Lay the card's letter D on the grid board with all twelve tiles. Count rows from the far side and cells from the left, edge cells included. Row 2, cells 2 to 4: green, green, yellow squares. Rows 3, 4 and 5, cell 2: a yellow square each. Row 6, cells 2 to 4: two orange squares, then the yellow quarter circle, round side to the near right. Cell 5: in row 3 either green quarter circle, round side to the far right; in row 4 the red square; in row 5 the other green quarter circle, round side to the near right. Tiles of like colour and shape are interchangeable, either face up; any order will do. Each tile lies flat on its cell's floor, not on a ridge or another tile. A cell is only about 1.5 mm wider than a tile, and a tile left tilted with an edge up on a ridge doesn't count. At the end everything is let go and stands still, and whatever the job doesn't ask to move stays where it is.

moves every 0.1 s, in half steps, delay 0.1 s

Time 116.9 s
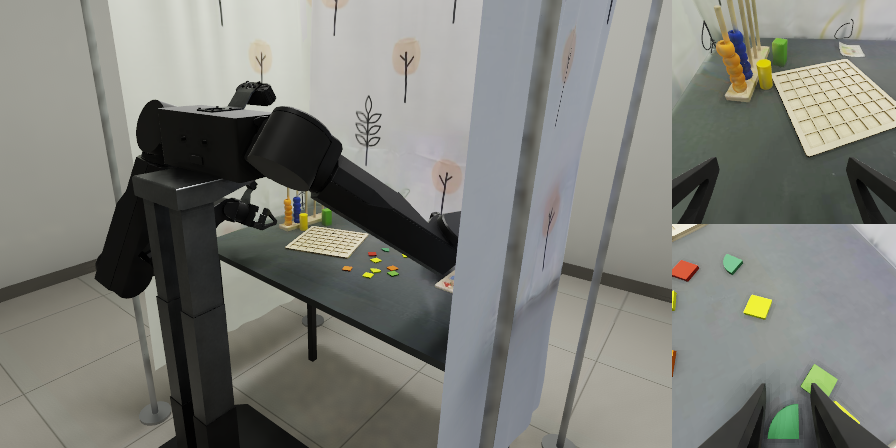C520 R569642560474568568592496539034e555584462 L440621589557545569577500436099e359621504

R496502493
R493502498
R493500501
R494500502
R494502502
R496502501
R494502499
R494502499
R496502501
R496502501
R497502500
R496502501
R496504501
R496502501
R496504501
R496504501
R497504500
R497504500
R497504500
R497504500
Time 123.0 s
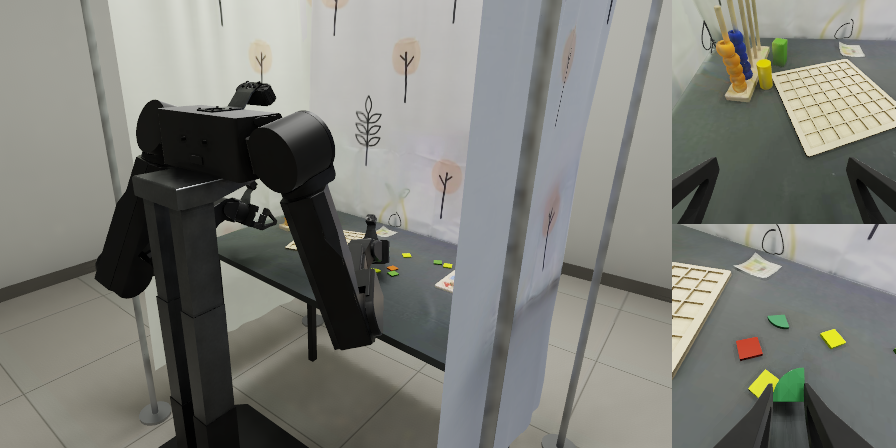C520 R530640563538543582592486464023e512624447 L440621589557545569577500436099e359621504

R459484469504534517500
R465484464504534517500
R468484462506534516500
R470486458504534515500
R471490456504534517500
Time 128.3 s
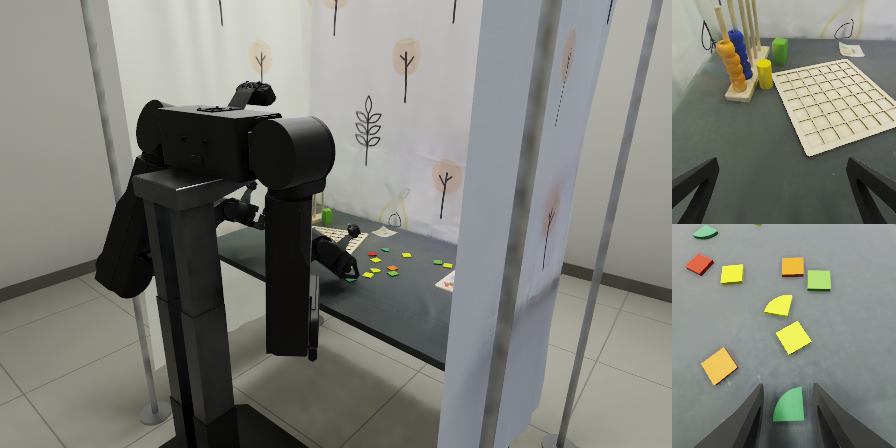C520 R510643537558569543554507416038e484631448 L440621589557545569577500436099e359621504

R512486508509502489500e522498505
R519484520511498485500e538496508
R529478535513490478500
R540488545506484476500
R542500551499478477500
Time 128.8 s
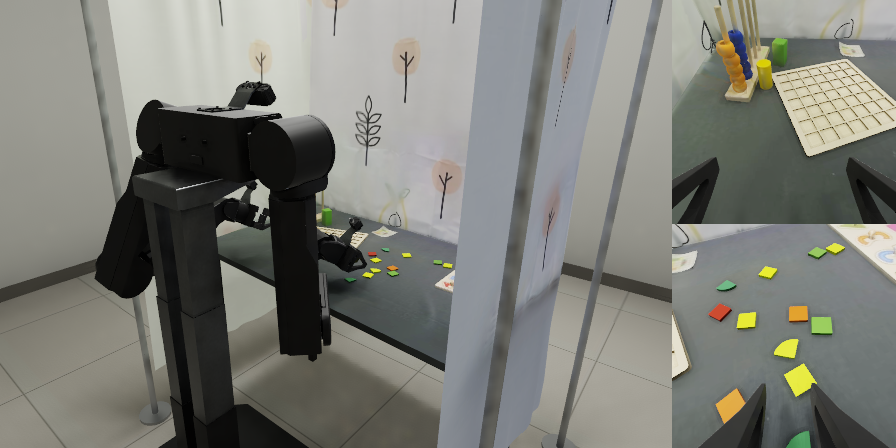C520 R516637543566554552557510418034e491630449 L440621589557545569577500436099e359621504

R530506533498486486500
R533508530495486488500
R533510546494478487500
R538508533496484485500
R544506531496486485500
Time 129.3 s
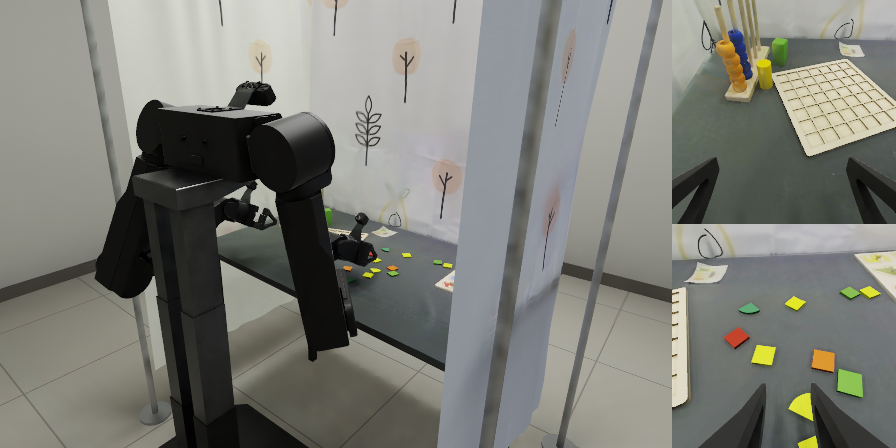C520 R525636554563544564571500429034e503627452 L440621589557545569577500436099e359621504

R540512542497478487500
R545514532495484488500
R557508531494486487500
R552512540497480490500
R561510532495484488500
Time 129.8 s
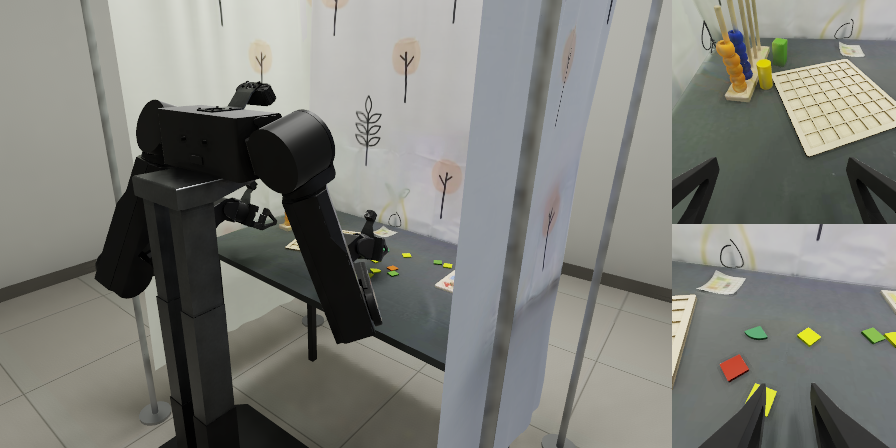C520 R533636565554538575583491444034e515622454 L440621589557545569577500436099e359621504

R566512526495486491500
R567512530495482494500
R576510528495484494500
R588506521495486497500
R584510516491486502500
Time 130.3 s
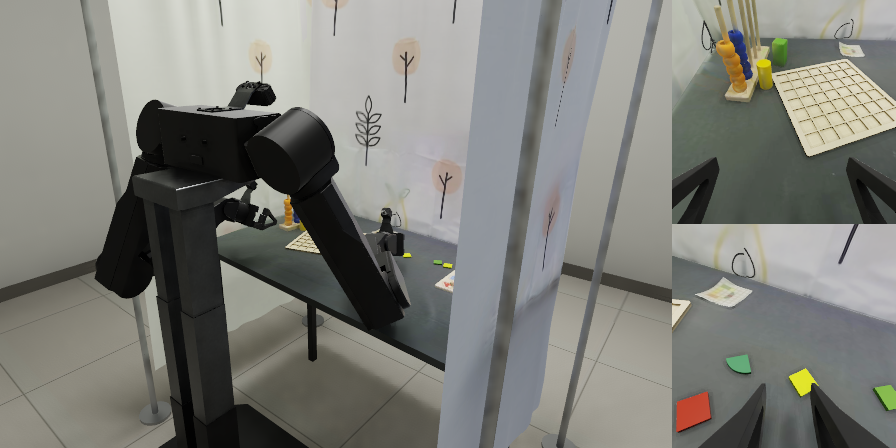C520 R546636574541536584591484462034e529614458 L440621589557545569577500436099e359621504

R586508512491488502500
R589506507490490506500
R591510500486490512500
R587508495488494510500
R582510486483498511500
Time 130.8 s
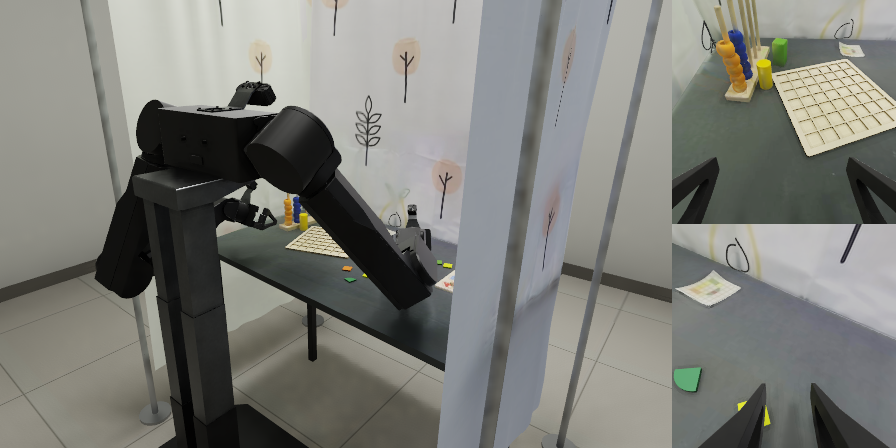C520 R563636578525544586597488479034e541603461 L440621589557545569577500436099e359621504

R561516483480498514500
R554512484485500510500
R539508488491502508500
R526514484488502507500
R516518482486502509500
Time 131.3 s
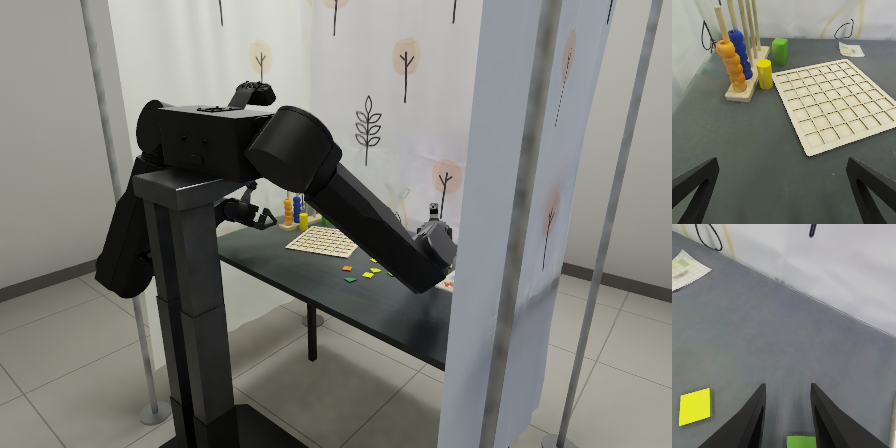C520 R574638575518557580598493483034e547596463 L440621589557545569577500436099e359621504

R517514483488502507500
R517512486490502506500
R514510488491502505500
R507512489491502505500
R504514486491502505500
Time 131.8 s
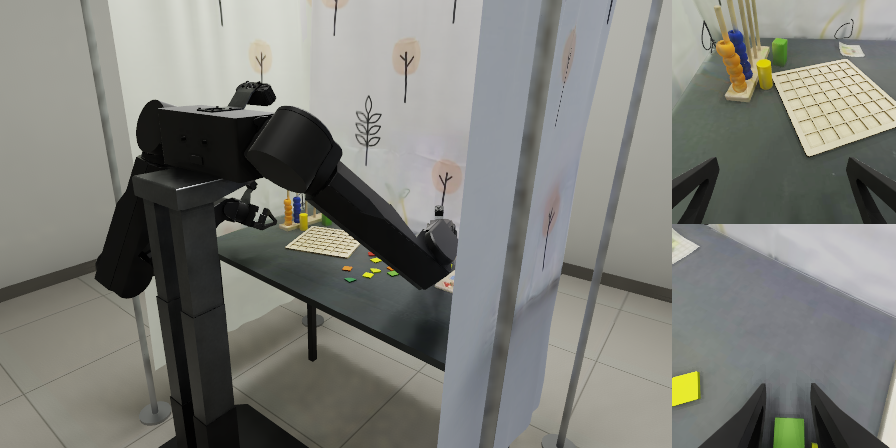C520 R576641572515565574599496484034e549594463 L440621589557545569577500436099e359621504

R503514487491502505500
R504510492495502504500
R505504496
R503504497
R503504497
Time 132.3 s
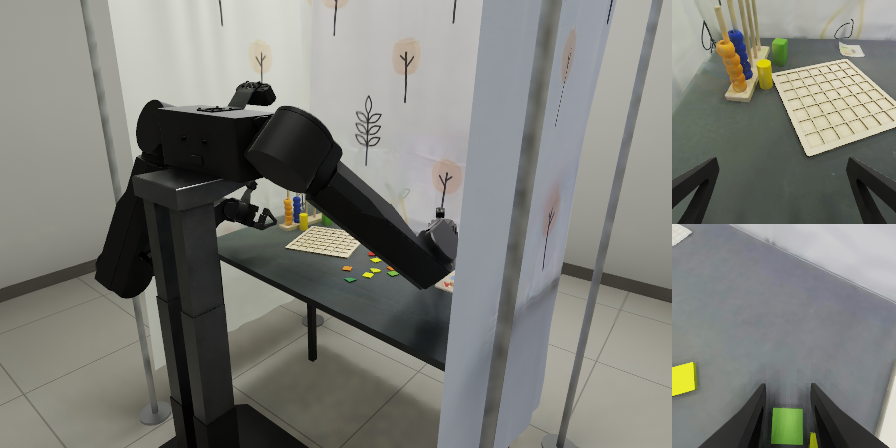C520 R576642571514569571599497483034e549593463 L440621589557545569577500436099e359621504

R503504497
R503504497
R502504499
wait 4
R496508495493502504500
R495514491487502506500
R495510494490502506500
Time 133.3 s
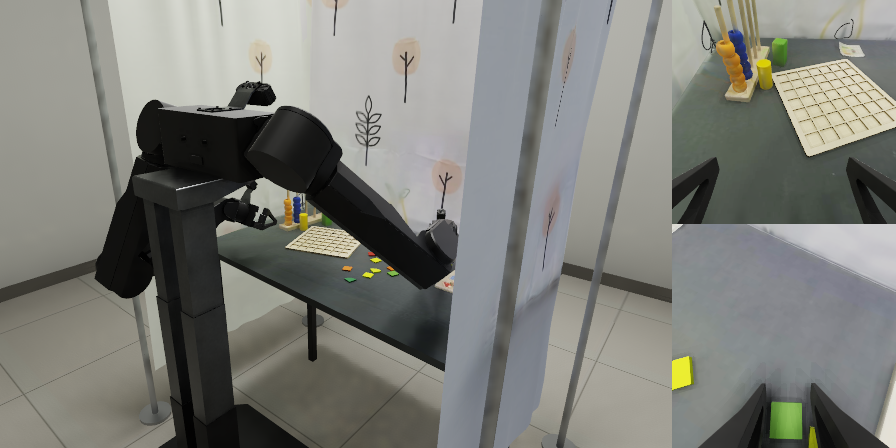C520 R577644569514572568598498482034e549593463 L440621589557545569577500436099e359621504

R497506497494502505500
R496506495494502502500
R496508493493502504500
R493508495493502504500
R493508495493502504500
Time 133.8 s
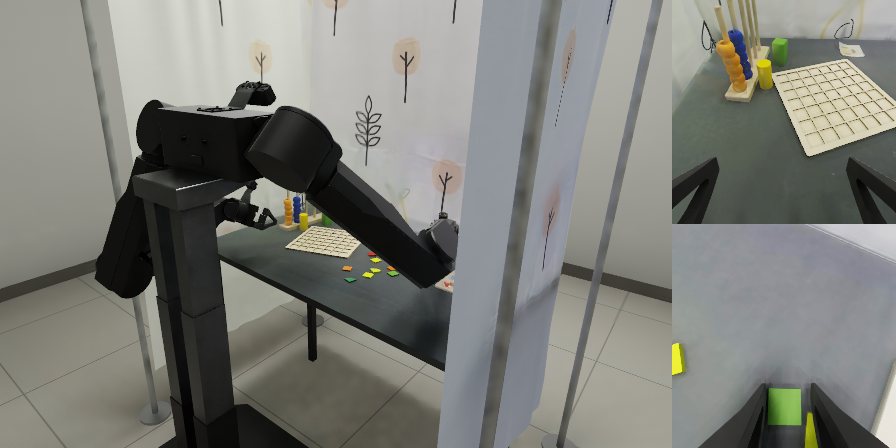C520 R577646567512577562598501480034e549593463 L440621589557545569577500436099e359621504

R493504498497500503483
R496502501498500501483
R494502502500500500492
R494502502500500500494
R494502502500500500494
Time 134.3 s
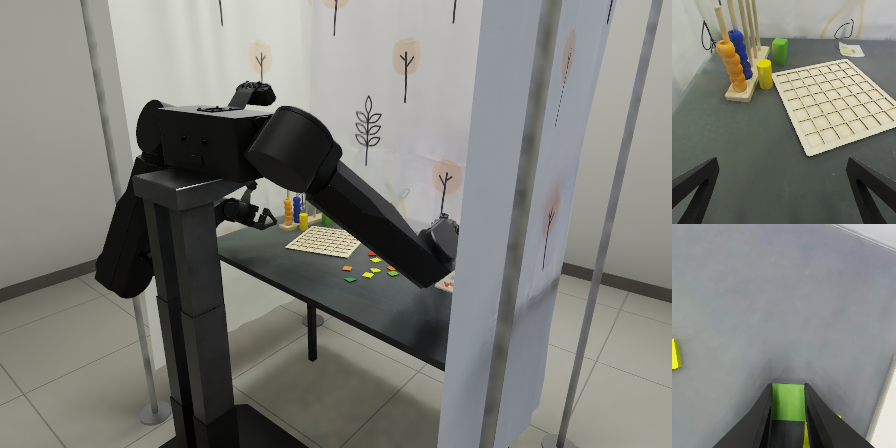C520 R577647566512579560598501479024e549593464 L440621589557545569577500436099e359621504

R494502502500498500494
R495496509507498499504
R497490515512498498500
R498482525518496493500
R497474534525496489500
R482470538528490490500
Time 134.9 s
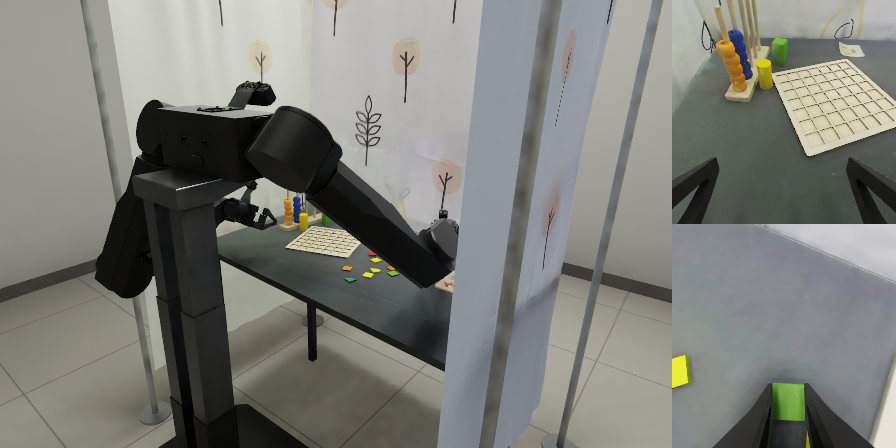C520 R578643570514571569598500481024e549593463 L440621589557545569577500436099e359621504

R462464545531484490500
R437478537519482492500
R412494529507478496500
R401498528504474499500
R402496527504474499500
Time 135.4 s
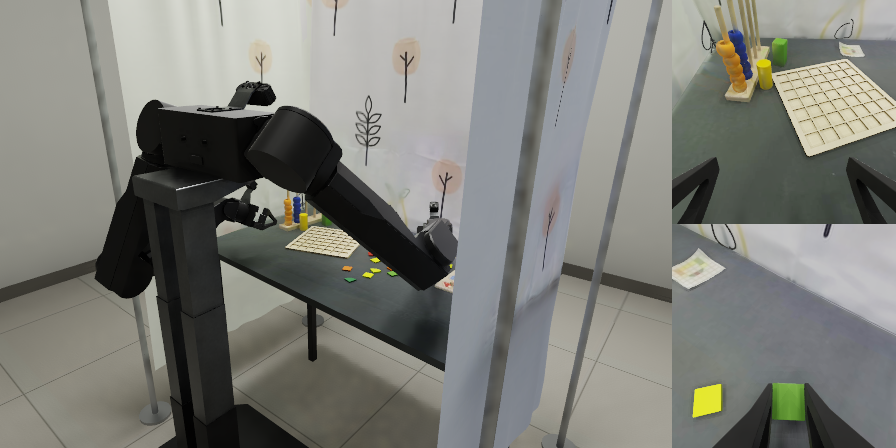C520 R570637577510557581600496491024e548594463 L440621589557545569577500436099e359621504

R403498521503476497500
R402502517503476497500
R398502515504474499500
R398500512504476499500
R401500510502476499500
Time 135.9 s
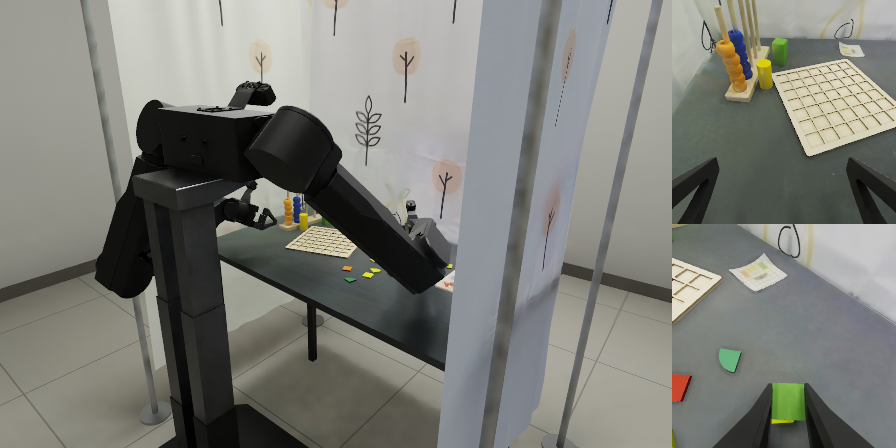C520 R553637580496556583599494508024e546597464 L440621589557545569577500436099e359621504

R399500506502474499500
R400498505504476499500
R402498501503478500500
R398500496502476499500
R398496496503474500500
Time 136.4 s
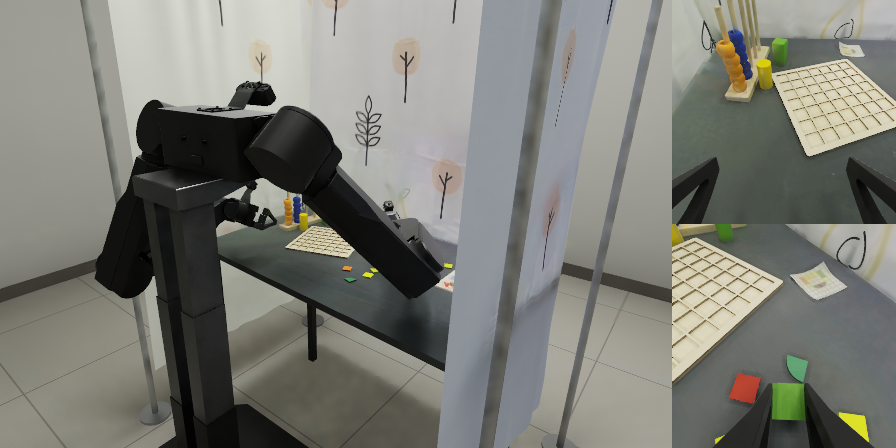C520 R535637580483555582597493525024e544599464 L440621589557545569577500436099e359621504

R400496495503476500500
R401498491500478500500
R399498488500476500500
R402496488503476500500
R405496483503476500500
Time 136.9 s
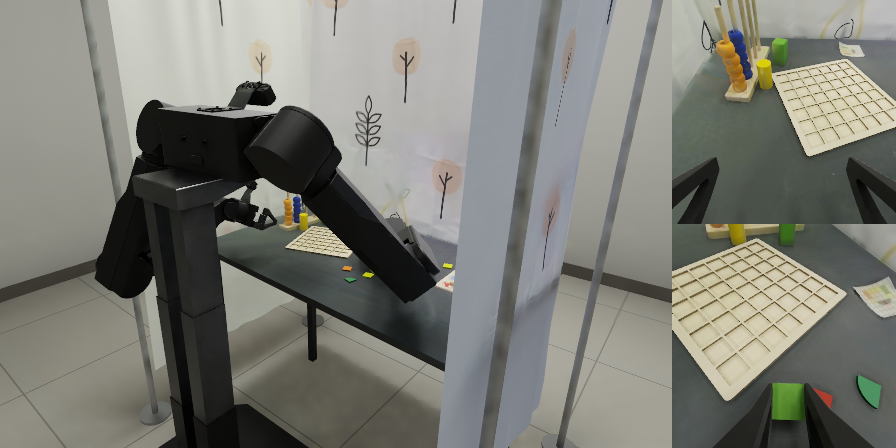C520 R516637578469556577591493541024e542601465 L440621589557545569577500436099e359621504

R403498477500476500500
R405498477500478500500
R432494487501484502500
R446502482495488497500
R455510477488490495500
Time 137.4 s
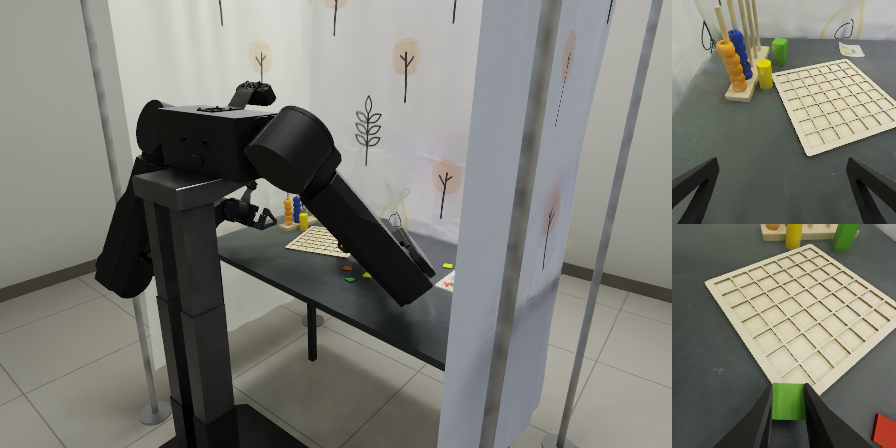C520 R501638574460558571584493553024e540603465 L440621589557545569577500436099e359621504

R448508475490488498500
R452506480493490498500
R465508483493492498500
R474508485492494499500
R481506487490498498500
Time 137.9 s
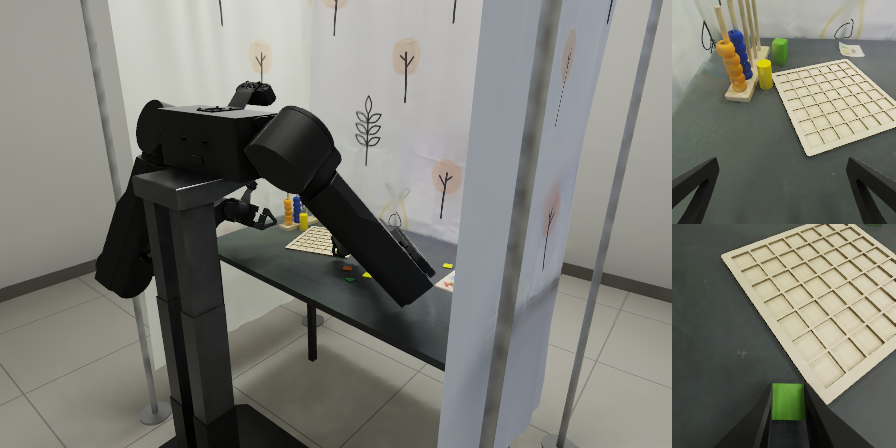C520 R497642569460567563581495558024e540603465 L440621589557545569577500436099e359621504

R484506490492498496500
R481500493
R484500493496496498500
R487502490493498498500
R485498494
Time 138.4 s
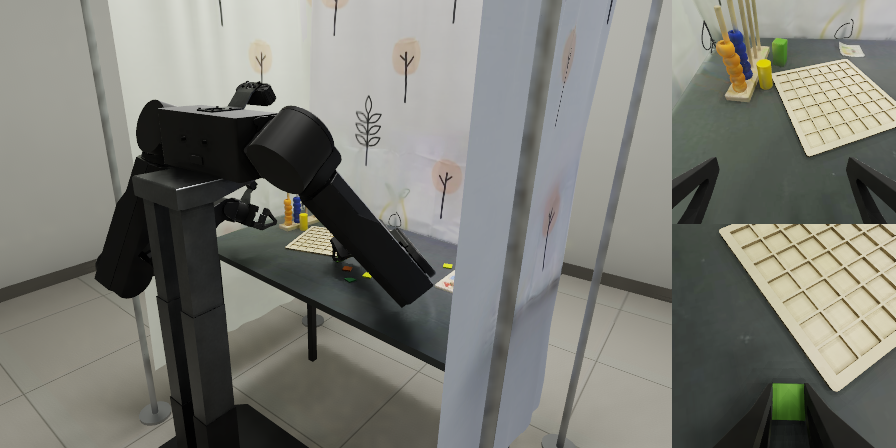C520 R498645566462573557582497558024e540603466 L440621589557545569577500436099e359621504

R483496498
R483494498
R483494498
R483494498
R483494498
R482494497
R486496499
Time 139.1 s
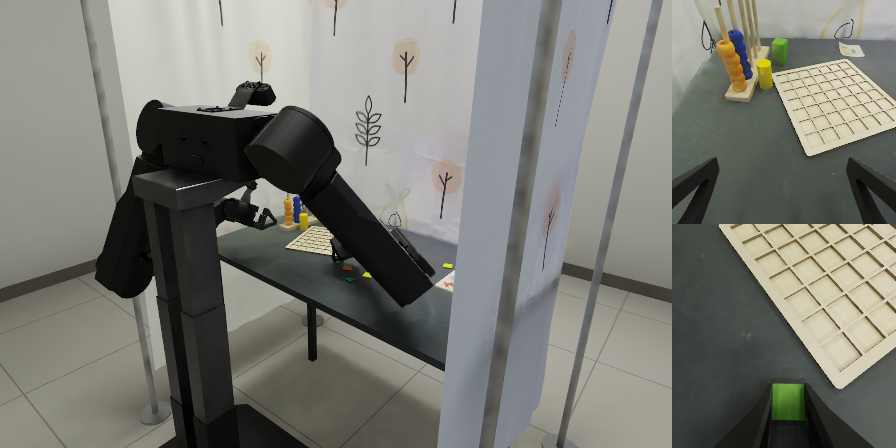C520 R497645566462574556582498558024e540603466 L440621589557545569577500436099e359621504

R490498501
R493498501
R493498501
R493498501
R493498501
R493498501
R496498501
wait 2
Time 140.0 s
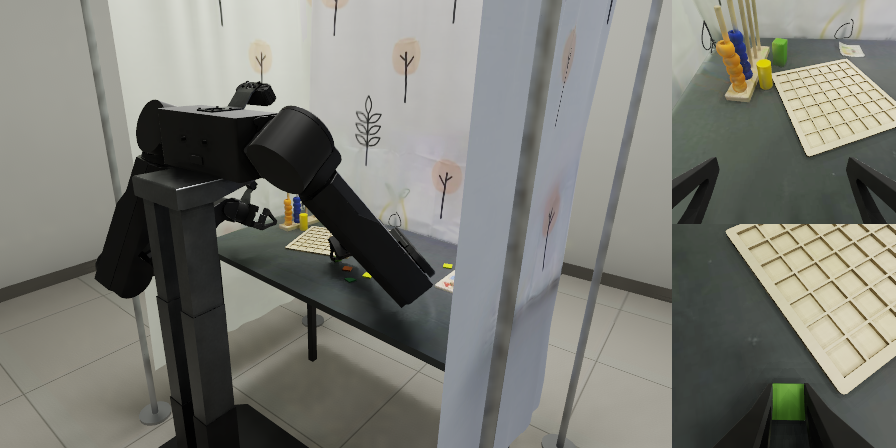C520 R496644566461573556581498559024e540603466 L440621589557545569577500436099e359621504

hold
R502502499497502500500
R503506495493502498500
R503506495493502498500
R503504495
R502502496497500500514
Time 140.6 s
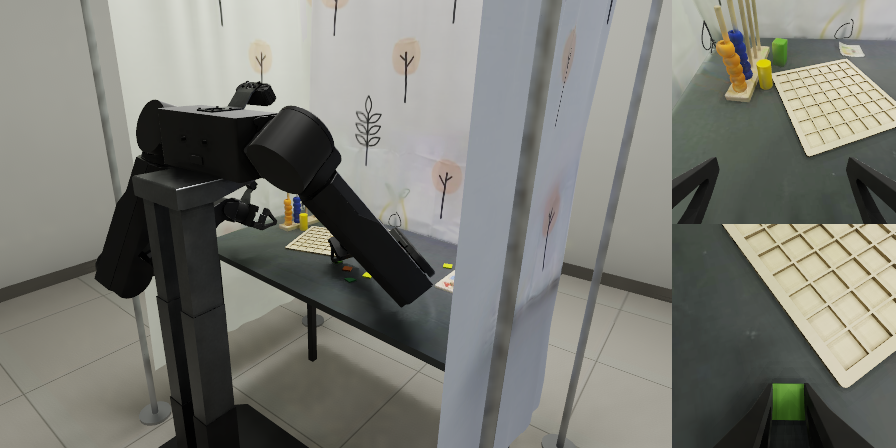C520 R497645565463576554582499557023e540603466 L440621589557545569577500436099e359621504

R502502499497500500511
R502502499500500500507
hold
hold
R504502499
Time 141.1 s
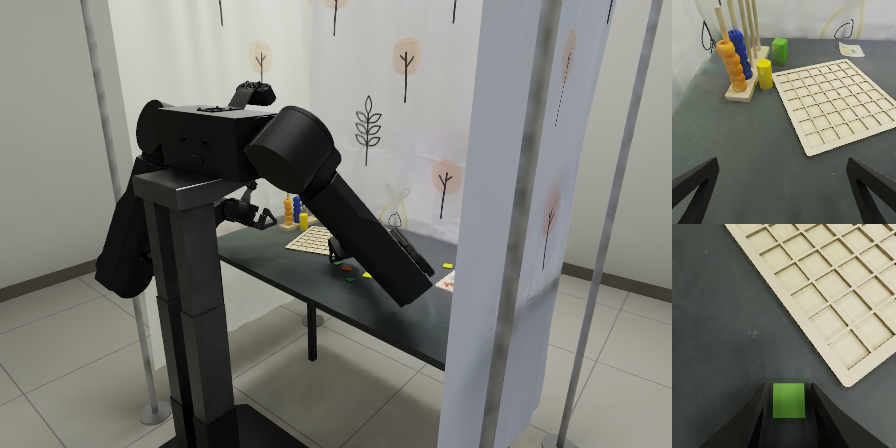C520 R496645565463576554582499558034e540603466 L440621589557545569577500436099e359621504

R499496506506498501500
R495490512513496503500
R493488514517496502500
R493486514517494502500
R492484512515496503500
R496484514514498504500
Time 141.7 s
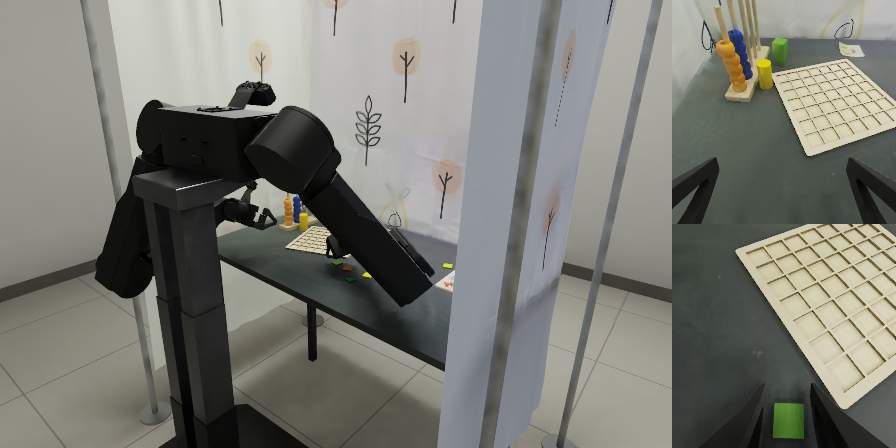C520 R494642568458567561579494561034e540603466 L440621589557545569577500436099e359621504

R488478507519488507500
R486476502522482508500
R503490485513476500500
R510502468506468495500
R534512456498468491500
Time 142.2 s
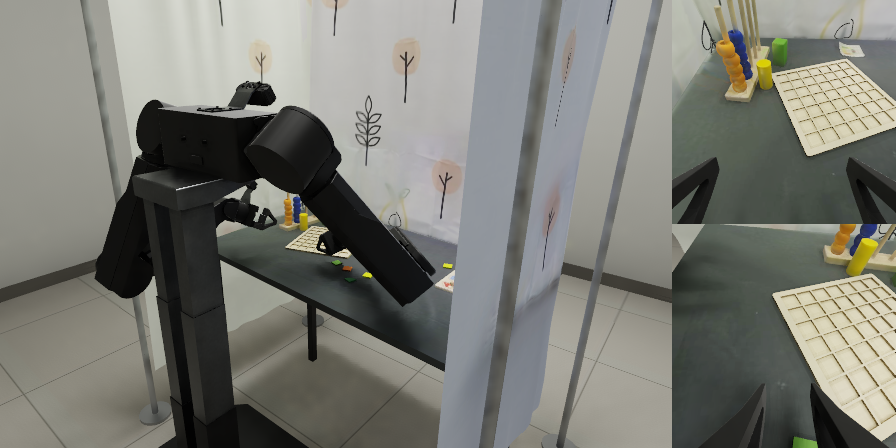C520 R486635567441553561566488574034e541602466 L440621589557545569577500436099e359621504

R539520447492470494500
R540518438483472496500
R543516433478474495500
R550510435481476495500
R551510439484480493500
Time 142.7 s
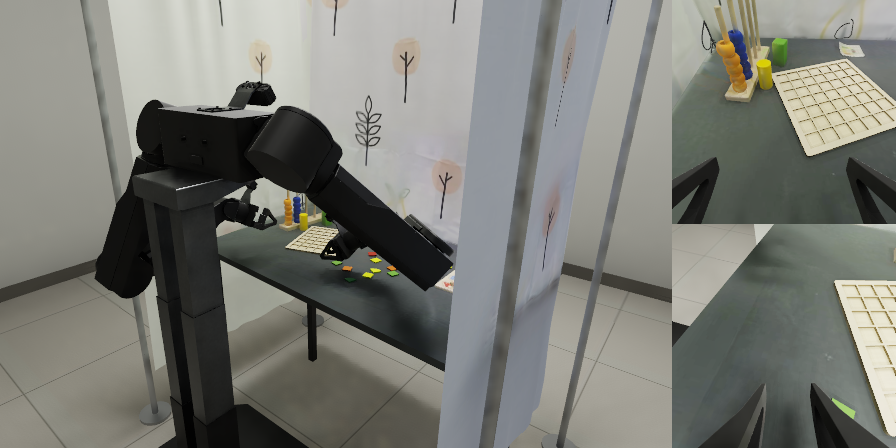C520 R489636551426558535539494592034e549592467 L440621589557545569577500436099e359621504

R542510457486488493500
R538514468491490492500
R537516472492490491500
R540520477493494488500
R540516479494496490500
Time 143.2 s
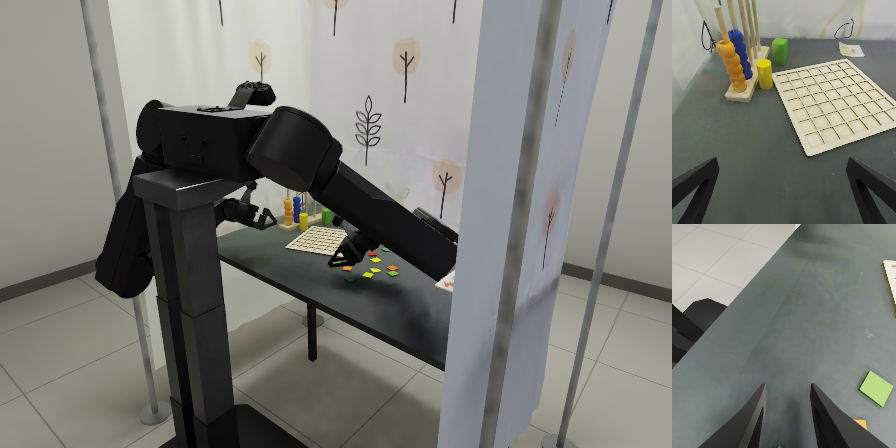C520 R494637540425563518524501597034e553586466 L440621589557545569577500436099e359621504

R534514482495498491500
R528512490496500493500
R528514493496500493500e511478501
R529516497498502491500e511476504
R535518495497502487500
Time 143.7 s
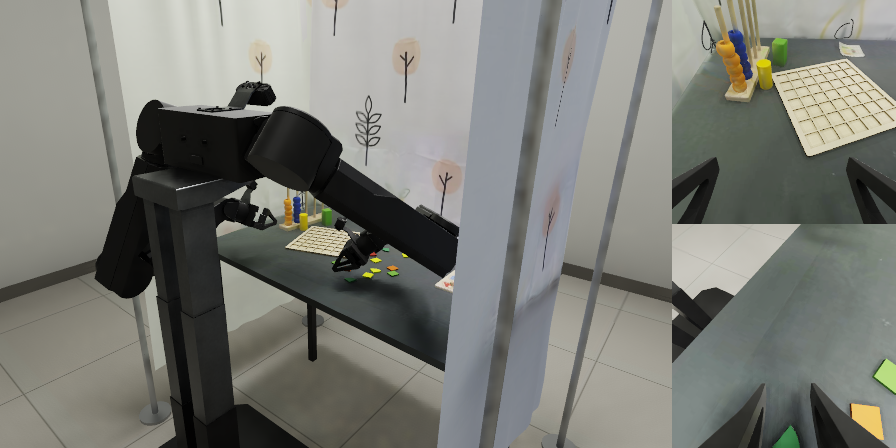C520 R496639537427567513519502598034e554584467 L440621589557545569577500436099e359621504

R532518494498502488500
R526516497499502490500
R520508499
R517506499e507488499
R517506499
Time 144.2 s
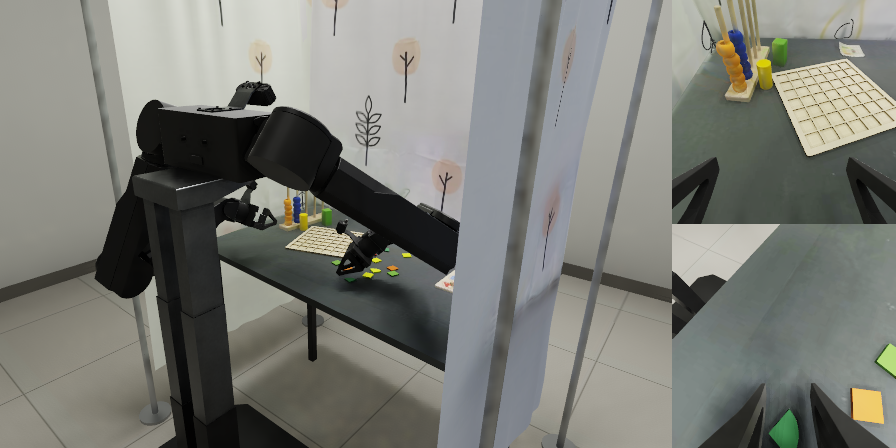C520 R499642537430570513519501598034e555582467 L440621589557545569577500436099e359621504

R517504496
R517502499
R517502499
R517502499
R517502499
R517502499
R512502498
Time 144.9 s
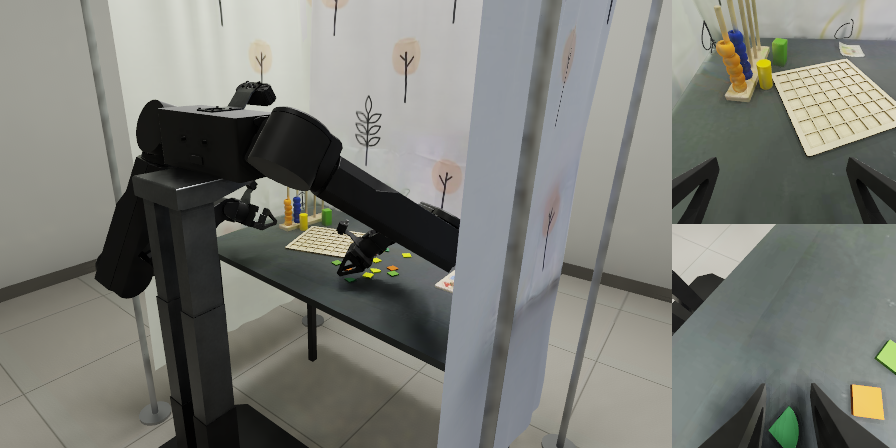C520 R500642537431571513519501598034e556581467 L440621589557545569577500436099e359621504

R506502501
hold
hold
hold
hold
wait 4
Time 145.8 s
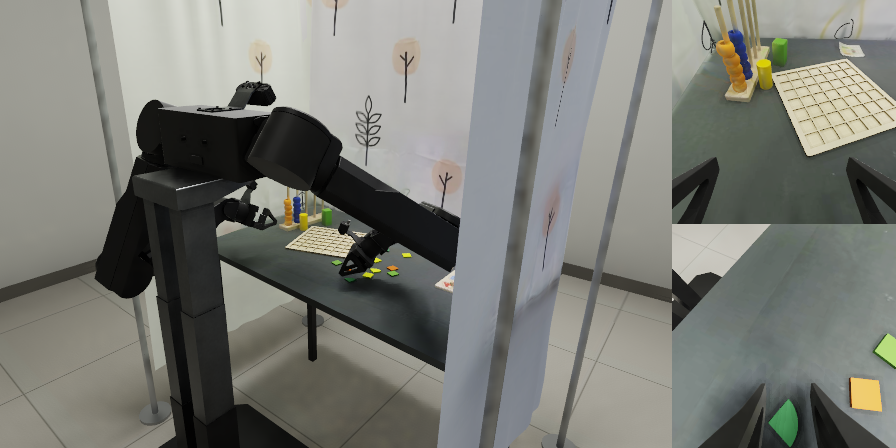C520 R501642537431571514520501598034e556581467 L440621589557545569577500436099e359621504

hold
R503502495499498498500
R507504489
R508504491499498498500
R506502492
R505502496e504490502
R503500497
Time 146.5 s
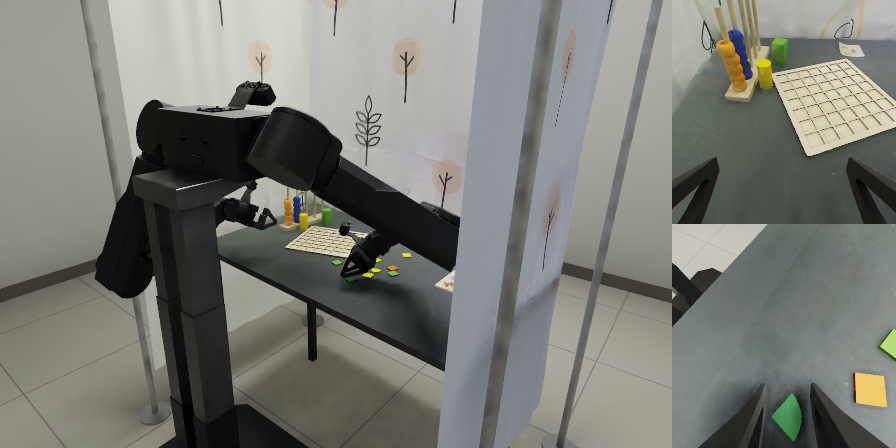C520 R502643536432572512519501598034e556581467 L440621589557545569577500436099e359621504

R505500496
hold
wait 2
R503504495500498497500
R508508494501496494500
R508510494501496494500
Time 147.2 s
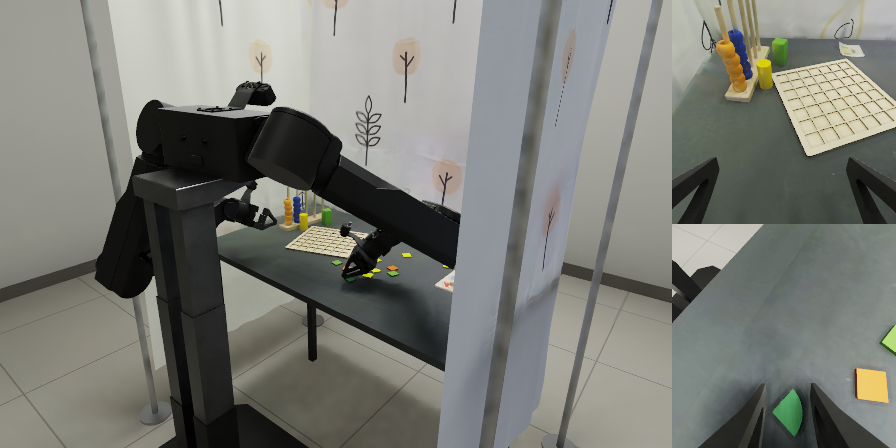C520 R503644535433574512518501598034e557579467 L440621589557545569577500436099e359621504

R506506495502496496500
R505506496502496496500
R505506496e505486506
R505504496500498497500e506484508
R510506494499496493500
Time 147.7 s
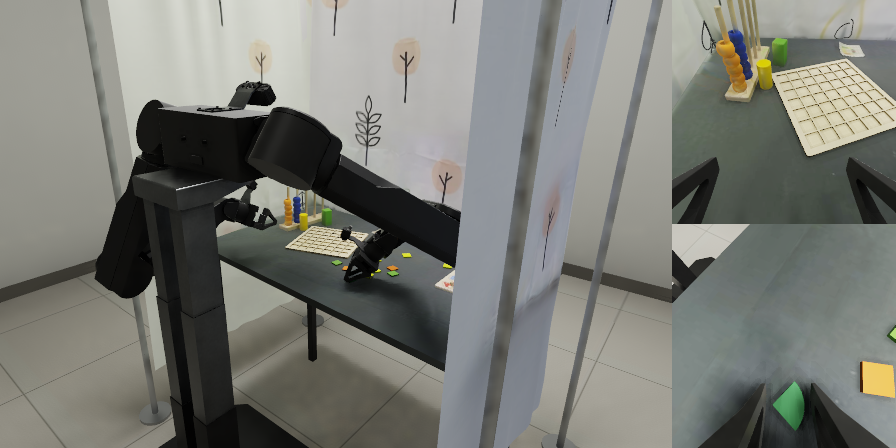C520 R505646534435575511516500599034e557578467 L440621589557545569577500436099e359621504

R504502499500498497483
R497500500500498500483
R496498501500498500492
R496498501502498499494
R494496502501498502494
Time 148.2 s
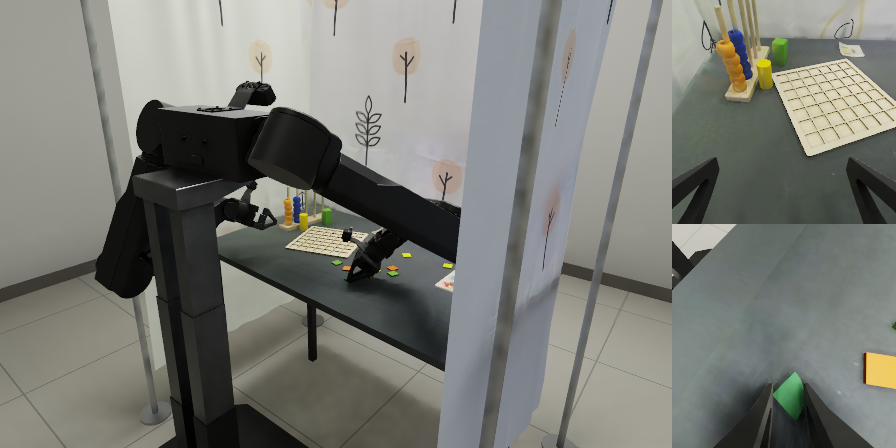C520 R506646534437577510515500599023e558577468 L440621589557545569577500436099e359621504

R494498499501498502494
R487488503501500507504
R475478505500502513500
R462462516501508526500
R454456526503510531500
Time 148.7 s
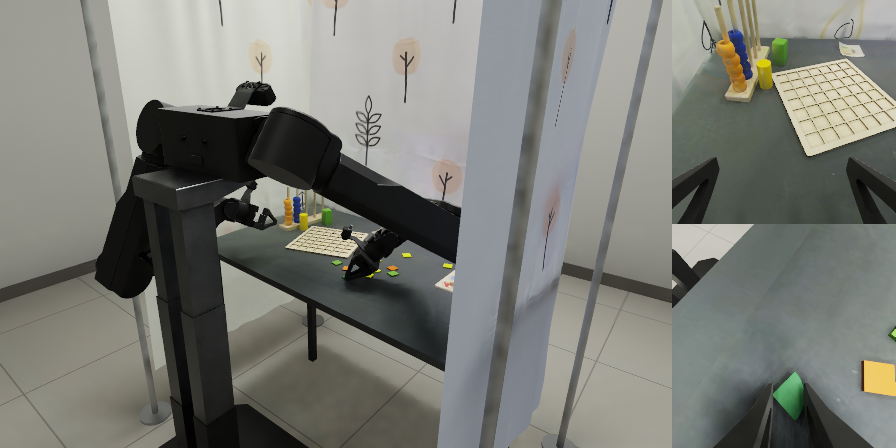C520 R503644534433573511517501599023e557577468 L440621589557545569577500436099e359621504

R464466551509512526500
R476480572514516520500
R475488573514514514500
R481496571515512508500
R489498574516514507500
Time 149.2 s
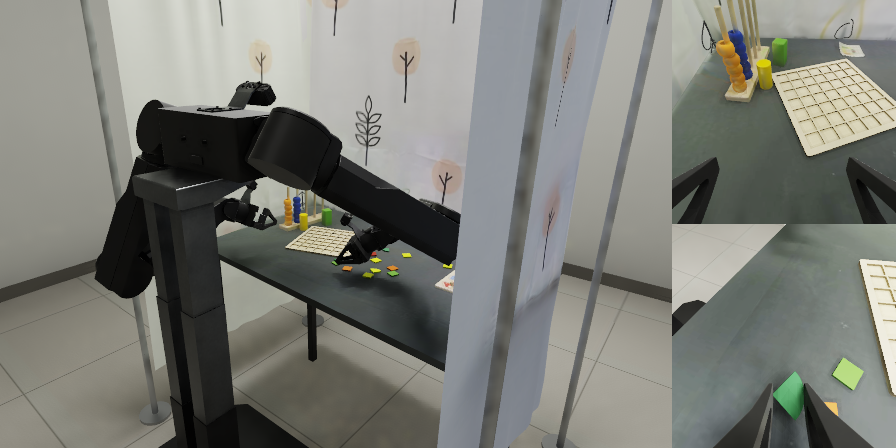C520 R498637547424560525528496596023e555580471 L440621589557545569577500436099e359621504

R490500579516516507500
R490500579514518504500
R490500576510520502500
R492500577508520504500
R490500547504512505500
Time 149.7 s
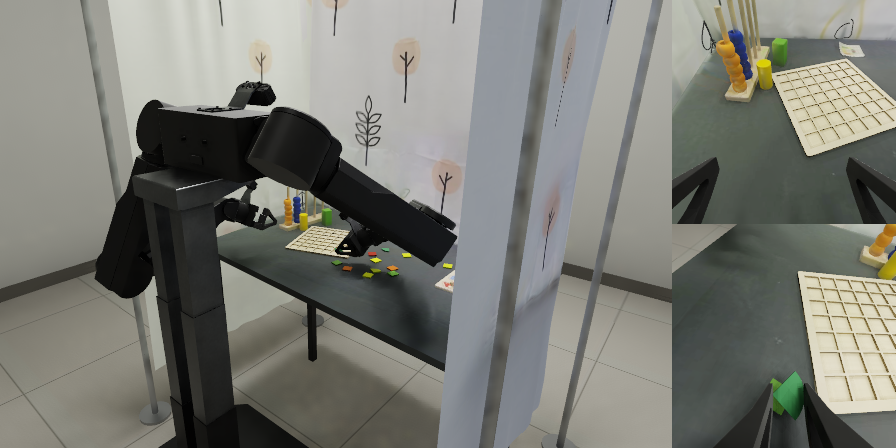C520 R498637566429555544542484589023e551584478 L440621589557545569577500436099e359621504

R490500550502514506500
R494500565504522505500
R492498577502526506500
R482496575502524509500
R487498576501528510500
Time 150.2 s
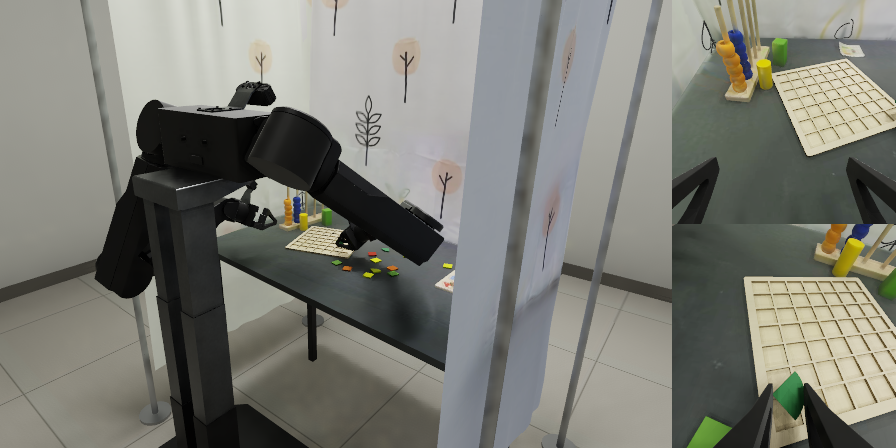C520 R499637581437553557557482580023e545587485 L440621589557545569577500436099e359621504

R492500562501524510500
R489502561502524512500
R491502570500530513500
R485502554499522514500
R480500548499518514500
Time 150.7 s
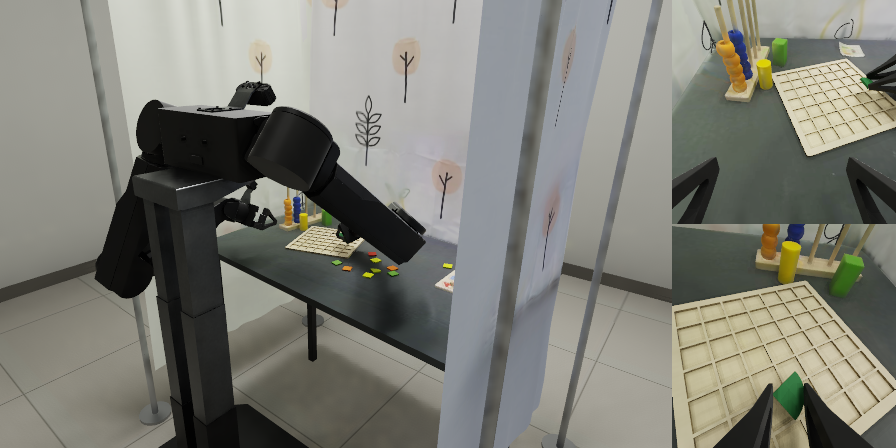C520 R499637598449549571575485564023e538590492 L440621589557545569577500436099e359621504

R492502546500522513500
R489502543500520513500
R482504528499512511500
R485504526499510511500
R491504523501512510500
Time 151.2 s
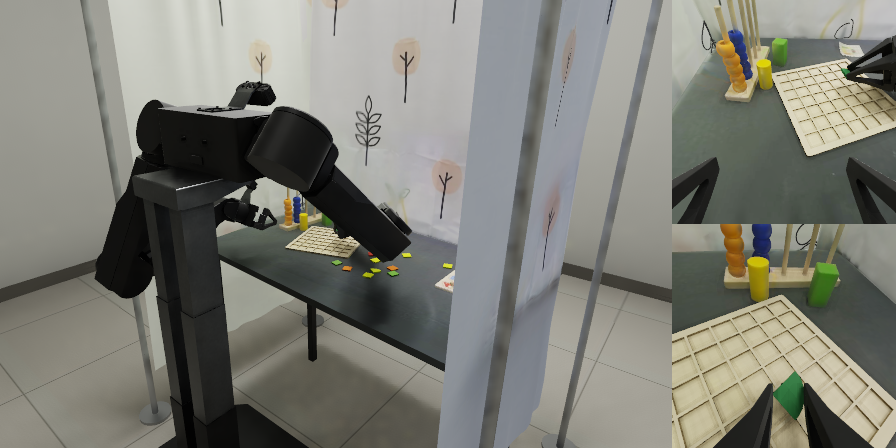C520 R498637608457546578584490553023e532592498 L440621589557545569577500436099e359621504

R490504522501512510500
R483502517501508510500
R483502517501508510500
R486500514499508508500
R488506510495506507500
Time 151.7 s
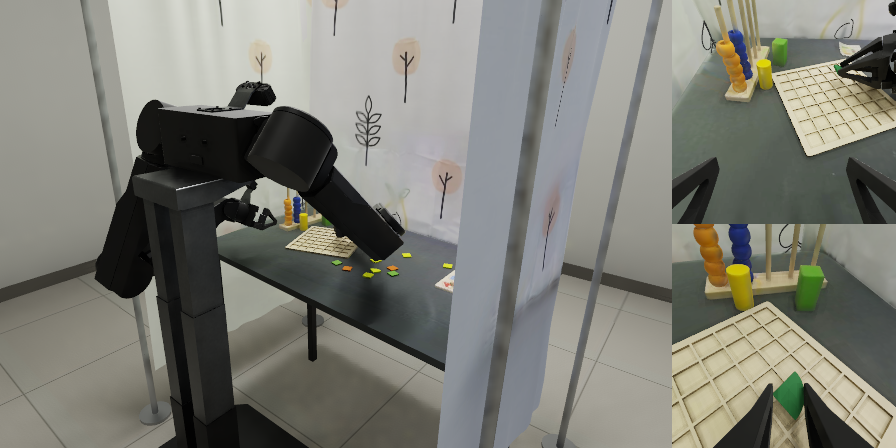C520 R498637612462544581589493545023e528593500 L440621589557545569577500436099e359621504

R488512507494506505500
R490508506497504505500
R487500503499502506500
R490500503
R487500503501500507500
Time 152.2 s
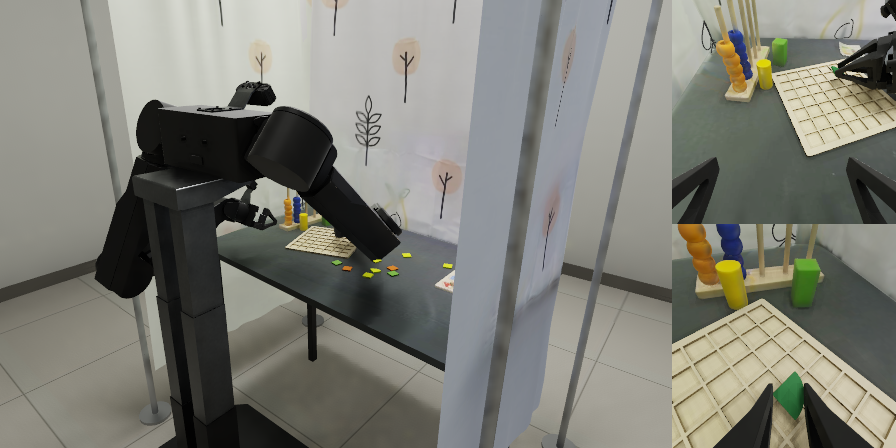C520 R498639613465547581590494543023e527594501 L440621589557545569577500436099e359621504

R486498502501500507500
R488500502
R487498503
R487498503
R487498503
R487498503
R487498503
R488500502
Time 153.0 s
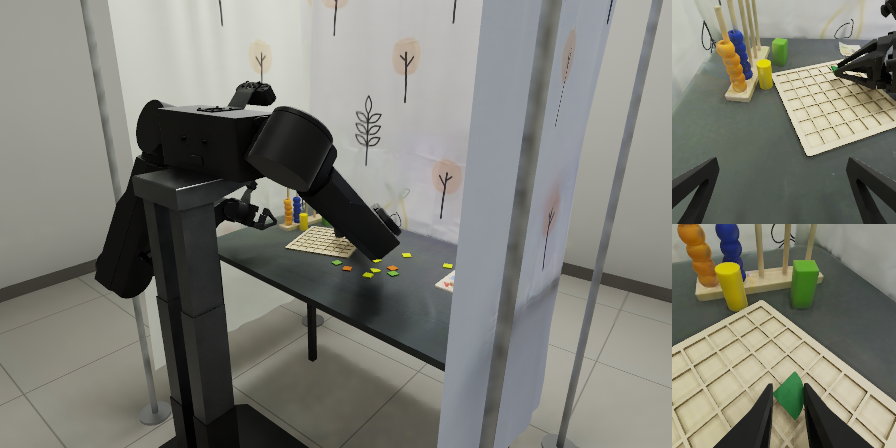C520 R498638614464546581591496542023e527594502 L440621589557545569577500436099e359621504

R494502499
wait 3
R502506496499500498500
R503512495495500497500
R504518492493500498500
R505516493495500497500
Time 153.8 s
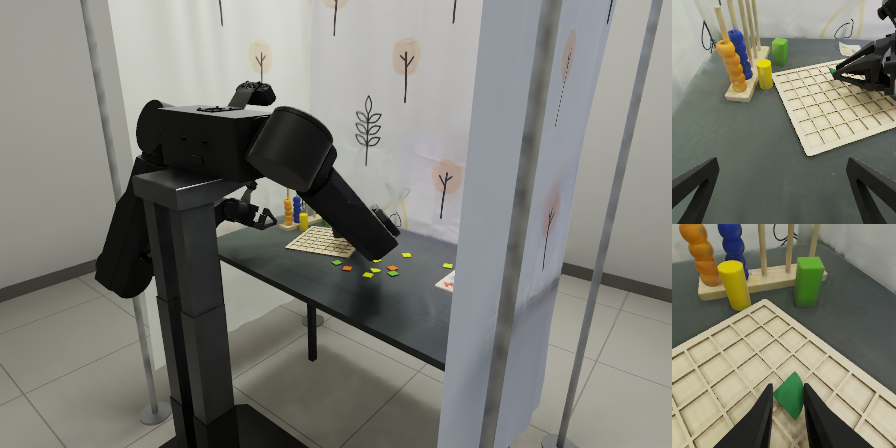C520 R497639613464547581591497542023e526594502 L440621589557545569577500436099e359621504

R504518492493500498500
R501514494
R500508497
R499506498
R496502498
